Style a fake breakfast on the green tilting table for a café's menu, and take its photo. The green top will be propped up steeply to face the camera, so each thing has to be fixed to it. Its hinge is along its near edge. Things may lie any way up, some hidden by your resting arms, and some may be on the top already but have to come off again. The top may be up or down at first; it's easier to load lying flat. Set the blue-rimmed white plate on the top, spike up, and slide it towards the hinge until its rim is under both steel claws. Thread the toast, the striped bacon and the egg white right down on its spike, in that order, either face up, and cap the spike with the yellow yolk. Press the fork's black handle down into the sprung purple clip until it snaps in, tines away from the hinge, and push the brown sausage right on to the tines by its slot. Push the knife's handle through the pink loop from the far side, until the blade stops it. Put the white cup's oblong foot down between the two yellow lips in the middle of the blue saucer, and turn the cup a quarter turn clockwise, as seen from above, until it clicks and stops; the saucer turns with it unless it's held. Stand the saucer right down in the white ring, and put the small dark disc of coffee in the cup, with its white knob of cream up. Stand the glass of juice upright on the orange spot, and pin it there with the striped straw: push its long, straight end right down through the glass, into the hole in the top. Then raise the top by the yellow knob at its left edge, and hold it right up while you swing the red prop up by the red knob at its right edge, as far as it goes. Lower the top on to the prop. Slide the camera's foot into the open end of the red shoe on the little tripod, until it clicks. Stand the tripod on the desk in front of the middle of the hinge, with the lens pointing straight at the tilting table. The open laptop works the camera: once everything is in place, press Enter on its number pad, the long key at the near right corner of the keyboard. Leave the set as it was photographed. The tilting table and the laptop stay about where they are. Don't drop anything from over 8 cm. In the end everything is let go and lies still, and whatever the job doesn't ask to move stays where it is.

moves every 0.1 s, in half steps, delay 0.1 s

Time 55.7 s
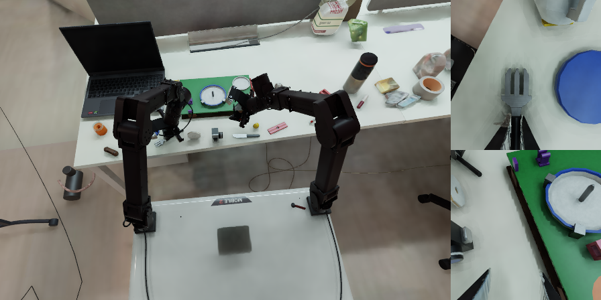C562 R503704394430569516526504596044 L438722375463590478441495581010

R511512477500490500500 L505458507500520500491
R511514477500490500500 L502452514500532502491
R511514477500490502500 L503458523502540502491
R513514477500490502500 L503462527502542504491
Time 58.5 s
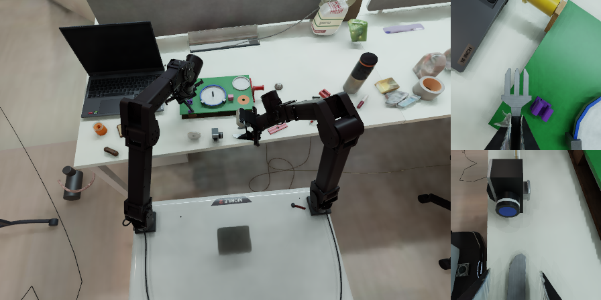C562 R510714379425566498500504600044 L450705416477591534581499558010

L508482533506526501491
L508484533506526503491
L508486533506528501491
L510486533506528501491
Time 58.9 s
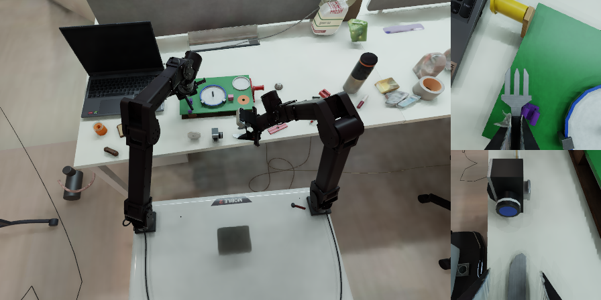C562 R510714379425566497500504600044 L452704421483591537590499544010

L510488533506530501491
L510490533506532501491
L505490525506522501491
L504492521508518501491
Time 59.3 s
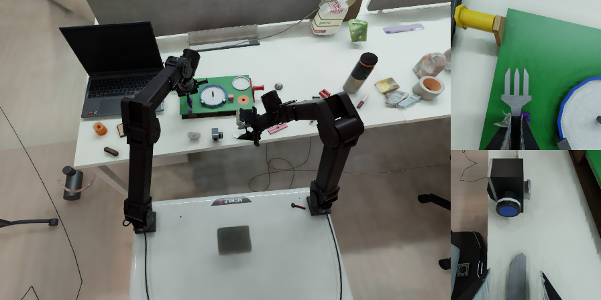C562 R510714379425566497500504600044 L454705426490592539596499527010

L506492521508518501491
L506494521506518499491
L504494521506518499491
L502500518506516499491
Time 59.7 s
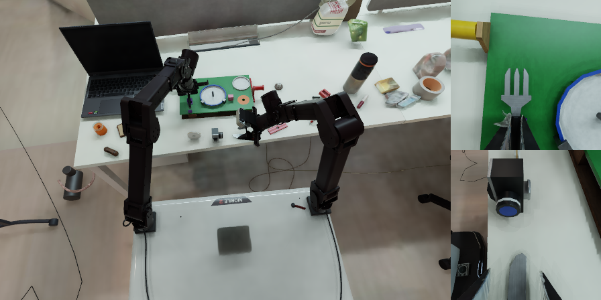C562 R510714379425566497500504600044 L455707428495592540599499516010

L502498516508512501491
L501492512508506501491
L501486512508502499491
L501482512506500499491
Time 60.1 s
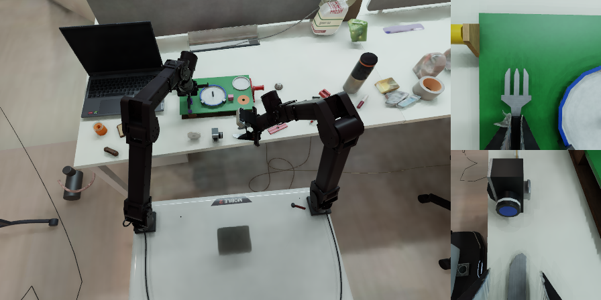C562 R510714379425566497500504600044 L455709428497592540599499510010

L499480512508500499491
L499480512508500499491
L499484510
L499486506
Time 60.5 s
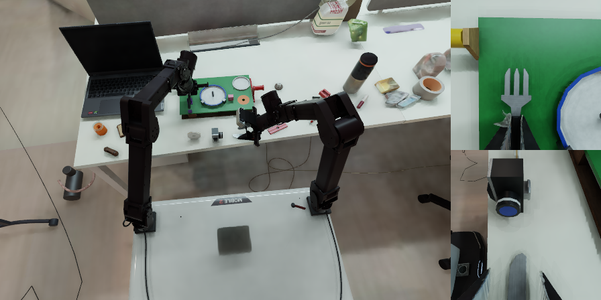C562 R510714379425566497500504600044 L455708429498591542600498510010

L500490504
L500494504
hold
hold
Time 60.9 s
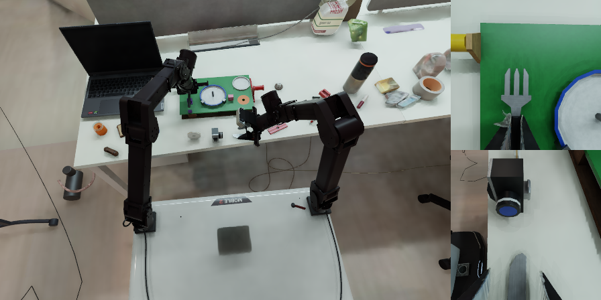C562 R510714379425566497500504600044 L455707430498590543599498510010

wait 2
L498504504500498498491
L497508506502498496491
L499514506
L502520500
L506522499
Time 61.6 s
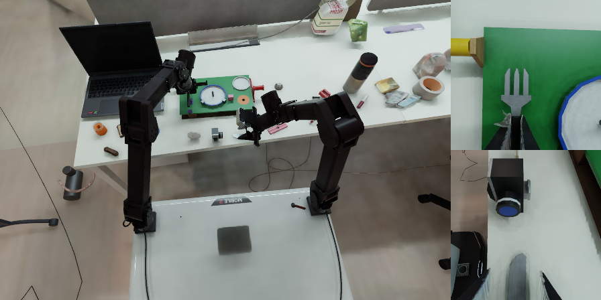C562 R510714379425566497500504600044 L454708431498589545599497511010

L504524496
L504518498
L502518496
L500524496
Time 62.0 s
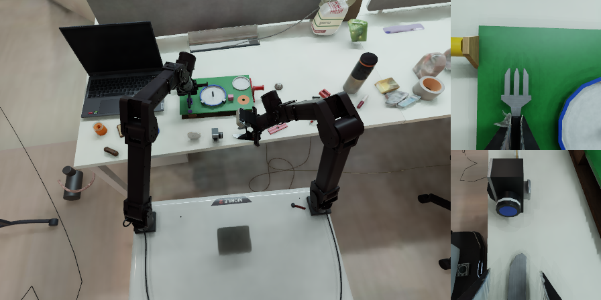C562 R510714379425566497500504600044 L455710431499589546599496510010

L501524494
L501530494
L501534494
L499534492494500501491
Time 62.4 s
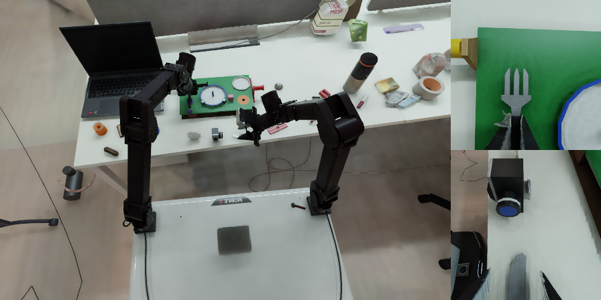C562 R510714379425566497500504600044 L455710432499588547599495510010

L499532492492500501491
L499532490492500501491
L501528488492500501491
L501520490494500499491
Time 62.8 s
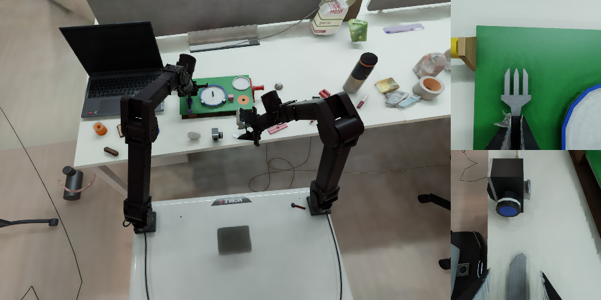C562 R510714379425566497500504600044 L454712432499589547599496511010

L501520490494500499491
L501520490494500499491
L501514492
L501512492
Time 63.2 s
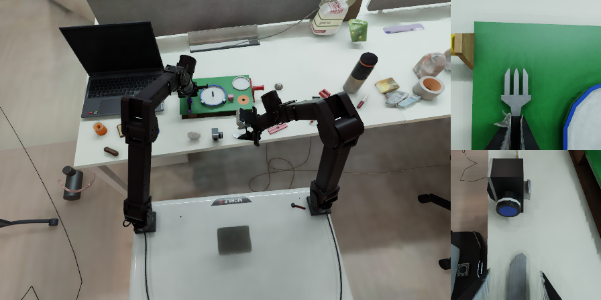C562 R510714379425566497500504600044 L454713432499589546599496511010

L501510492
R498506500500498502500 L501510494496500502514
R496514500 L501510494496500502511
R494516501 L501498490496500500508
R494512503504498502500 L503480494
R496508504 L503476494
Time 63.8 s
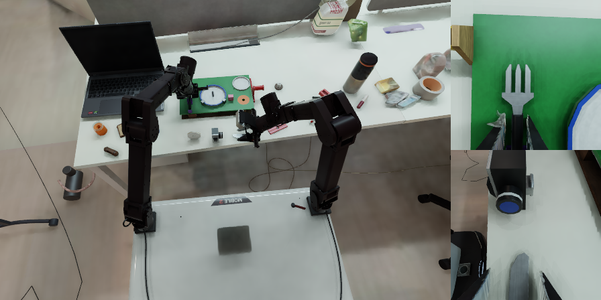C562 R509717379425566496499505600044 L454714430498590543599497511020

R496506504 L502472498
R494506503 L502468498
R494506503502498502500 L504464500
R496506504 L504462502
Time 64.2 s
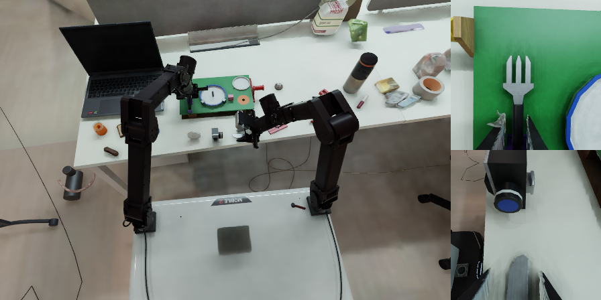C562 R508719379424565496498505600044 L454713428498591541599497511020

R496502504 L503468506506500499500
R498504504 L501472508506500499500
R498506502 L501476508506500499500
R500506502 L501478508506500499500
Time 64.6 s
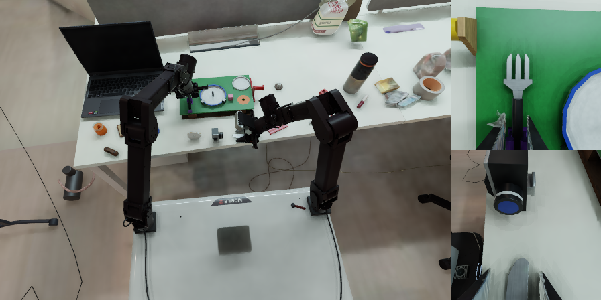C562 R508719379423564495497504600044 L454711428498591541599497511020

R502504502 L503478510506500499500
R502506502500500496460 L501478510506500499500
R502506502500500496460 L501482506
R504506500500502496471 L502490504
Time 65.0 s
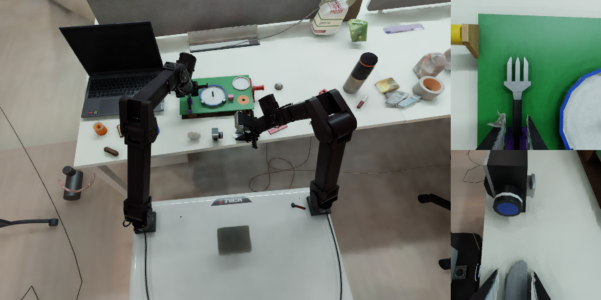C562 R507719379423564495497503600017 L455709429499590543599496511020

R504506500500502498484 L500496504
R504506500500502498484
R504504500498502496484
R504504500
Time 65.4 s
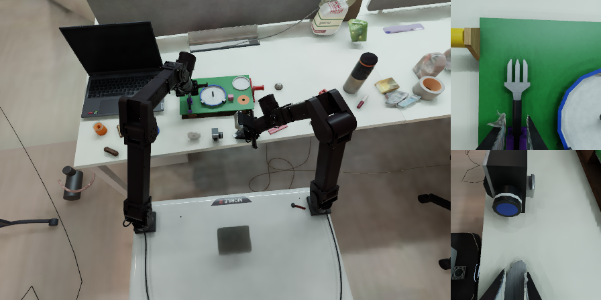C562 R507719379423564496497503600017 L455709429499590543599496511020

R504506500
R504506500
R504504500
R504504500
R504504500
R504504500
R504504500
R502504500
R502504500
R504480502500504498490 L485488486496506502500
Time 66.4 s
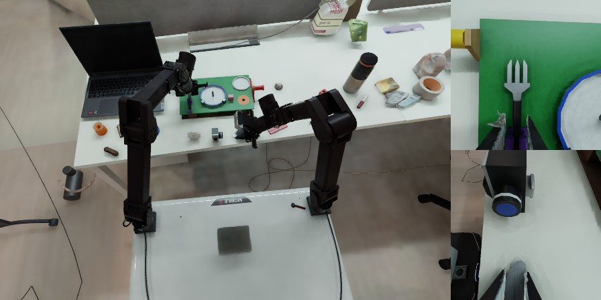C562 R507719379423564495497504600017 L455709429499590543599496511020

R504456502500508498490 L471478474492512503500
R496434520502522504490 L456478459490514503511
R482416536505530513490 L447486450488514503511
R477422556506536515490 L446494445486514502515
